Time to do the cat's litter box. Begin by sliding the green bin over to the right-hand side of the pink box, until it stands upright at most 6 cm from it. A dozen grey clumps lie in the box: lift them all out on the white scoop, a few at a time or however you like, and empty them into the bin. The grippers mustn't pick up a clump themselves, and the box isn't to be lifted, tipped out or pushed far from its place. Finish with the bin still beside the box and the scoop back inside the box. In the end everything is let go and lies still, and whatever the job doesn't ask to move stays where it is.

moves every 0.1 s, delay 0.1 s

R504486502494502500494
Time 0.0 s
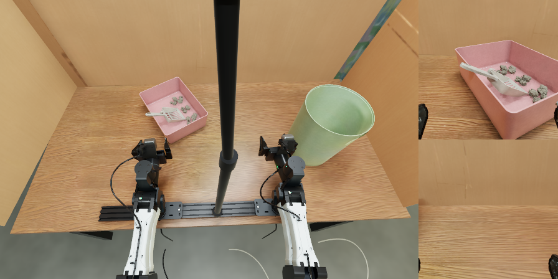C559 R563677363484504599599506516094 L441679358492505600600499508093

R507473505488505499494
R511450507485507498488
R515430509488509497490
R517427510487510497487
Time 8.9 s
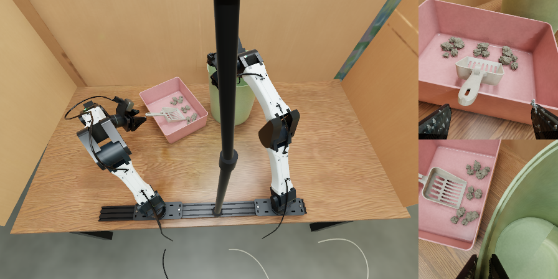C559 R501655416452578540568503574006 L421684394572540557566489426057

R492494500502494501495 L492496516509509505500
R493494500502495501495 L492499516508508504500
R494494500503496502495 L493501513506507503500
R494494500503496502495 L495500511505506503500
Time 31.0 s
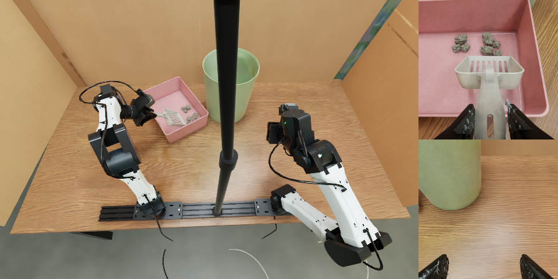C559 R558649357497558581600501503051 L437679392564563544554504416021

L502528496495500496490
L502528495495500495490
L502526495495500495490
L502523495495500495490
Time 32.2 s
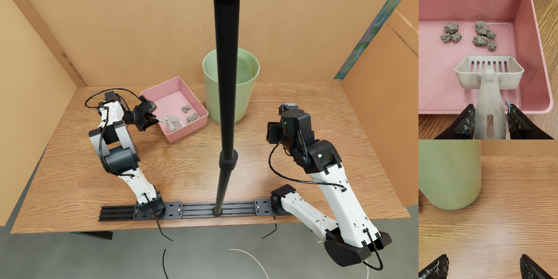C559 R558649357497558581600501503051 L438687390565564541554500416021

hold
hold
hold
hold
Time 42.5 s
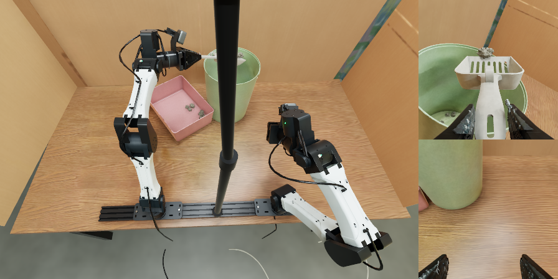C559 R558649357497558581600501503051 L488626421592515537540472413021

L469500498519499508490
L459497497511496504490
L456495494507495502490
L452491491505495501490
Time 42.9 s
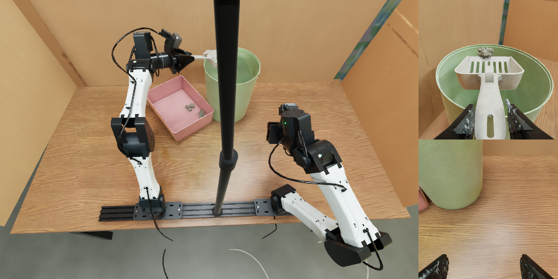C559 R558649357497558581600501503051 L480628423589516542544493410021

L451488489505495500490
L452485488506495500490
L454485487506495500490
L454486487505495500490
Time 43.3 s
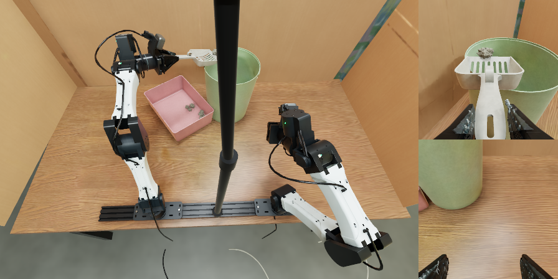C559 R558649357497558581600501503051 L464629424585516550551494414021

L454487487504496501490
L454487488505496501490
L455488491508495503490
L455500493505495503490
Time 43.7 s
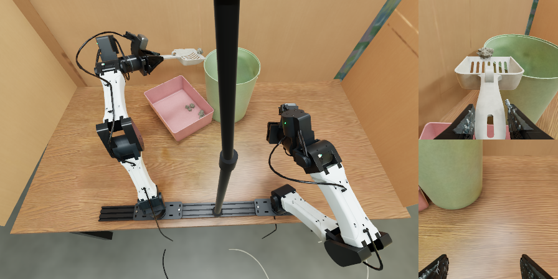C559 R558649357497558581600501503051 L449627422581517556558493419021

L457507494502494504490
L472519494501496507490
L486532494500498509490
L496542494498498511490
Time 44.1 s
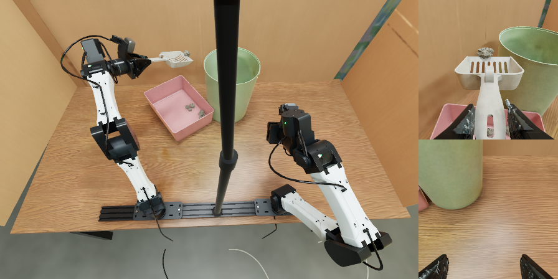C559 R558649357497558581600501503051 L438630420576521561563494423021

L501546490496499511490
L504540484497499513490
L508531479499501514490
L512526475500503514490
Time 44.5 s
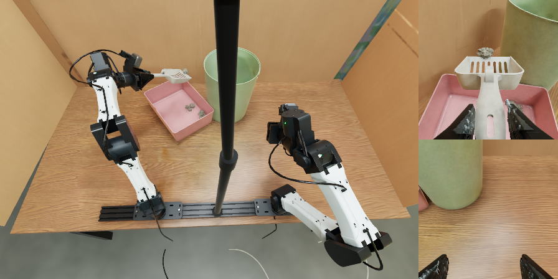C559 R558649357497558581600501503051 L437649418573534560566491425021

L513527474500504514490
L511530474499504513490
L510531472498504513490
L510531471497505513490
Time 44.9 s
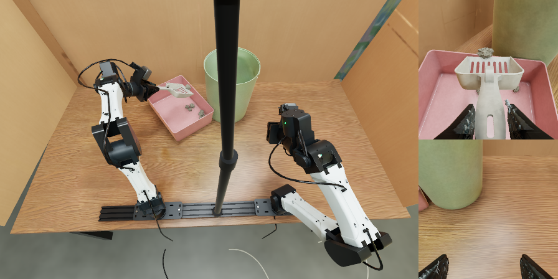C559 R558649357497558581600501503051 L442662410569548554564494423021

L511530471497506513490
L512531478498505513490
L514534484497505513490
L511526489498503510490
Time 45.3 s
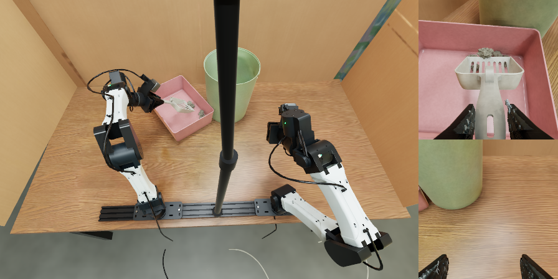C559 R558649357497558581600501503051 L445673404566559547561495421021

L510524495498502509490
L509525499498501509490
L507524499499501506490
L504524497498500503490
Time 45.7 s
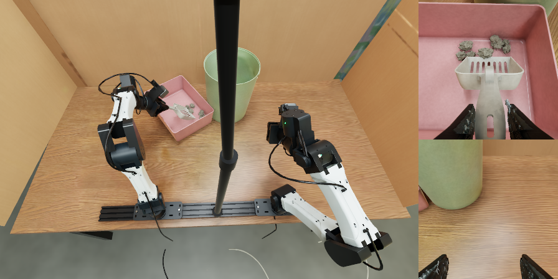C559 R558649357497558581600501503051 L449681404561566544559500419021

L500524495
L501524495
L502518494497500498490
L502513494497500498490
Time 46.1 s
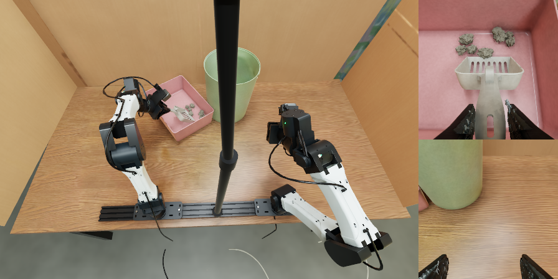C559 R558649357497558581600501503051 L449686405558568545559502419021

L502511495497500498490
L502511495497500498490
L498511492497500498490
L493511488497500498490
L488509486497500498490
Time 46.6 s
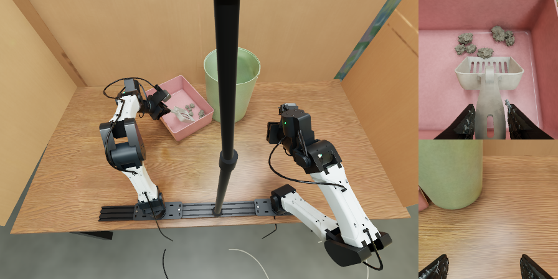C559 R558649357497558581600501503051 L450686404559568544559502419021

L486508484
L482507483
L481507483
L484506486
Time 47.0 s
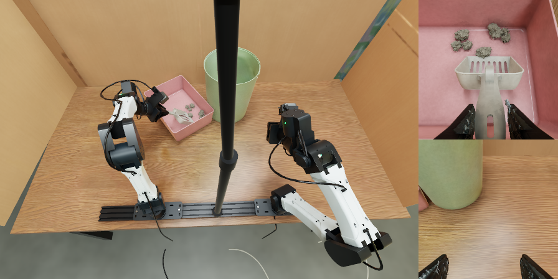C559 R558649357497558581600501503051 L447687402561566543558499419021

L488505490
L490497488
L490490485
L491489484501499501490
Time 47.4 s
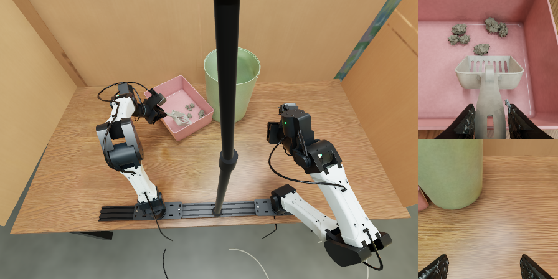C559 R558649357497558581600501503051 L445688399562567541558497418021

L492489487504499501490
L494492487505499500490
L495493487505500499490
L496492488506500498490
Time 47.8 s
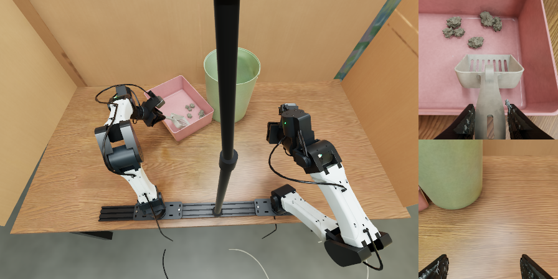C559 R558649357497558581600501503051 L445688395562567541558496419021

L497492489506500498490
L498491492505500498490
L498490494504500498490
L498490496504500499490
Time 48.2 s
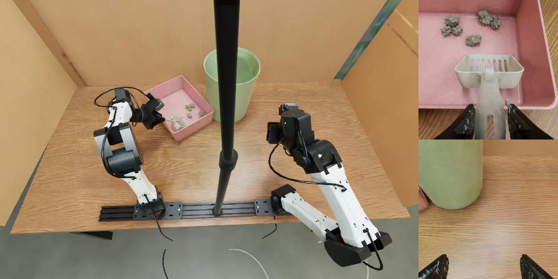C559 R558649357497558581600501503051 L444688393562567542559496419021

L498490496504500499490
L498490496504500499490
L498490496504500499490
L498491497504500499490
L500494498503501499490
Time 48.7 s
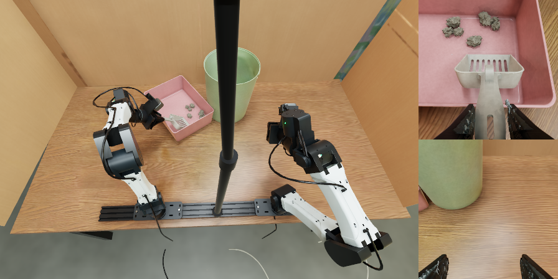C559 R558649357497558581600501503051 L444687393562566543559498419021

L500498499
hold
hold
hold
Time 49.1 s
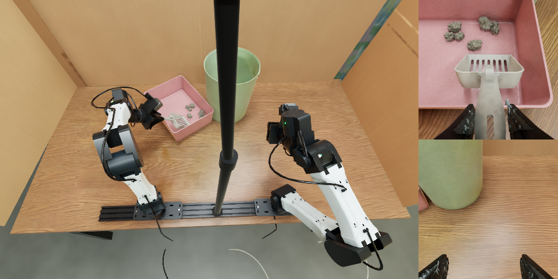C559 R558649357497558581600501503051 L444686392563564544558499419021

hold
L500506501
L499512501
L499516501500500499490
L499518501
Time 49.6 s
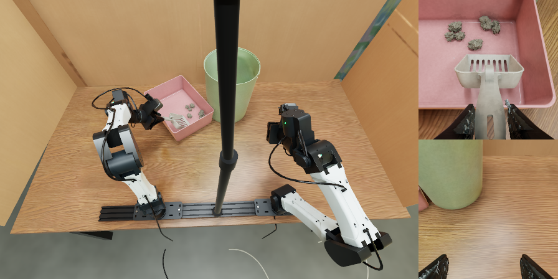C559 R558649357497558581600501503051 L444687392563564545558500419021

L499514501
L500511501
L507508506
L514507511
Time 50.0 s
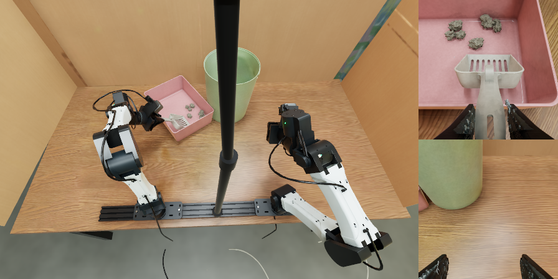C559 R558649357497558581600501503051 L443688393562563547558503419021

L521507514497500498490
L526509516495500498490
L527511517494499498490
L526512518493498499490
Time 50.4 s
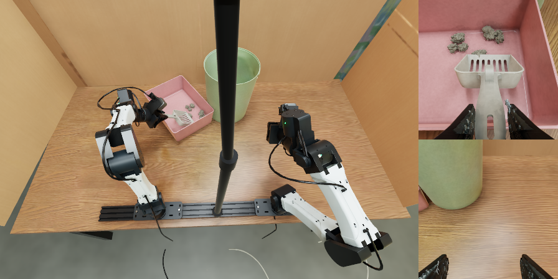C559 R558649357497558581600501503051 L448687397564561548557505418021

L524512519493497500490
L523510520494497500490
L521510521494497501490
L520511520494497501490
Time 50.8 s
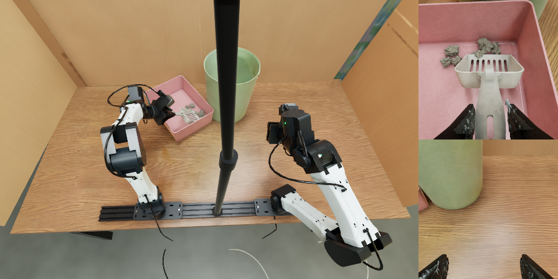C559 R558649357497558581600501503051 L456688401565560546556503417021

L519512520495497501490
L519513520495497502490
L513513515495496502490
L507514511495496502490
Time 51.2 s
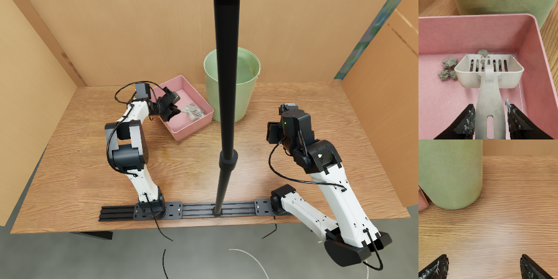C559 R558649357497558581600501503051 L462688405566560546556502417021

L498515505497497499490
L494515502499497497490
L489518494502498491490
L484517488504499485490
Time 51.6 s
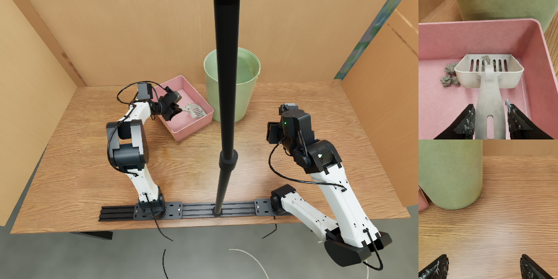C559 R558649357497558581600501503051 L462689407567555550557505418021

L481511485506500481490
L483504485507500479490
L486492488508502478490
L488485488507503476490
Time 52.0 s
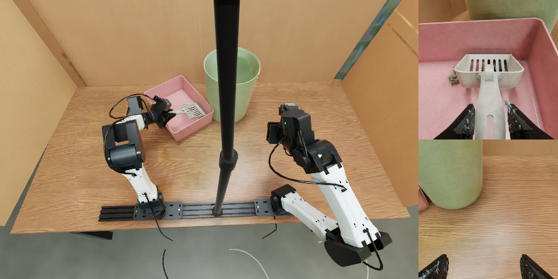C559 R558649357497558581600501503051 L455692404573538557559507420021

L485471497506503477490
L483464503502502477490
L485460518496499482490
L487463529489496486490
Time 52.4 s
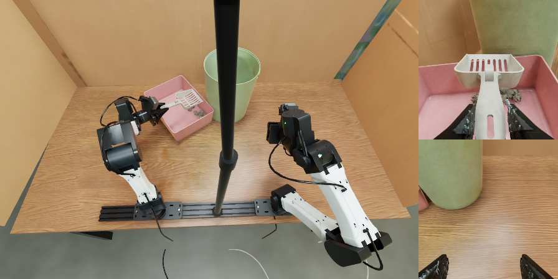C559 R558649357497558581600501503051 L447677405578511561560511421021

L487458541488493492490
L486453547491490497490
L488451547494488500490
L489451546495486501490
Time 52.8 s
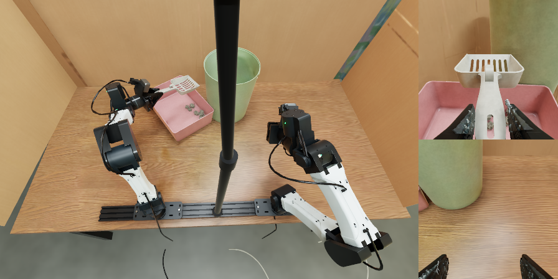C559 R558649357497558581600501503051 L443662414576512564564500423021

L494449541494486502490
L496447538494485502490
L497444532496485502490
L498443527497485502490
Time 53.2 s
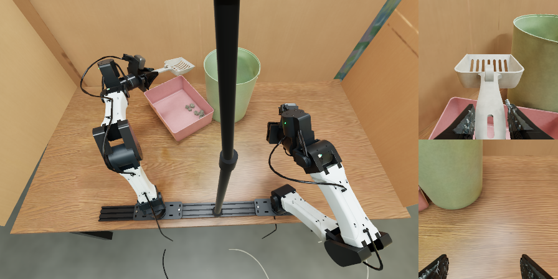C559 R558649357497558581600501503051 L441642423569516571572498431021

L515453518496490502490
L532461512497496502490
L542480508497502501490
L543493506498506501490
